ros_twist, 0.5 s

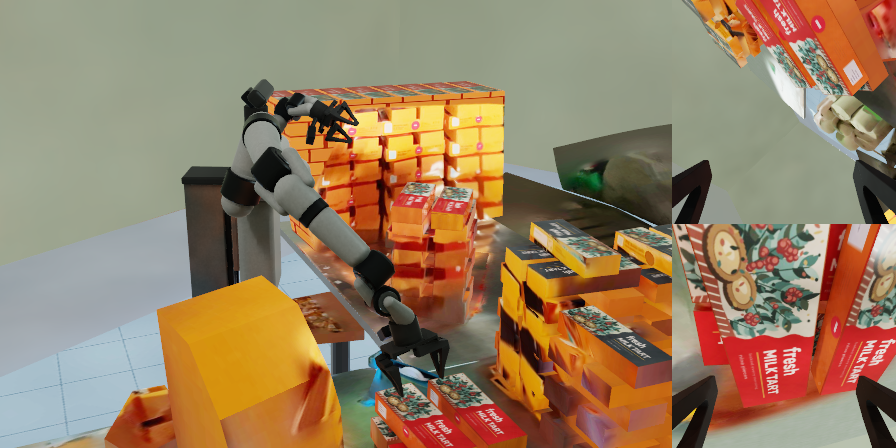R 419 -540 216, 28 -14 -95, 87 45 19, 90. L 263 332 522, 85 -23 -47, -22 66 -72, 89. Base. Camera 301 -1806 1009, -4 94 -34, 100 4 0

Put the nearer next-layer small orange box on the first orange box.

right_twist: {linear: {x: -0.004, y: -0.033, z: -0.029}, angular: {x: 0.00, y: 0.00, z: 0.00}}
right_gripper: {position: 0.090}
left_twist: {linear: {x: 0.000, y: 0.000, z: 0.000}, angular: {x: 0.00, y: 0.00, z: 0.00}}
left_gripper: {position: 0.089}
cmd_vel: {linear: {x: 0.000, y: 0.000}, angular: {z: 0.000}}
